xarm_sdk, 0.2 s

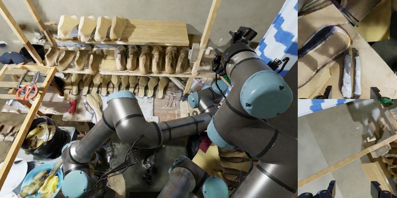R 372 -252 689, 93 -8 -35, -28 47 -84, 59. L 445 -352 75, 3 -1 -100, -69 72 -3, 65. Camera -91 -33 1047, 56 4 -83, 4 -100 -1
right.set_servo_cartesian([371.6, -252.2, 689.5, -112.7, 24.8, -104.8])
right.set_gripper_position(576)
left.set_servo_cartesian([445.0, -352.2, 74.7, -178.4, 1.0, -136.2])
left.set_gripper_position(631)

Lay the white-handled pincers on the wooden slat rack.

right.set_servo_cartesian([371.6, -252.2, 689.6, -112.8, 24.7, -104.8])
right.set_gripper_position(577)
left.set_servo_cartesian([445.0, -350.1, 69.6, -178.5, 0.6, -136.1])
left.set_gripper_position(627)
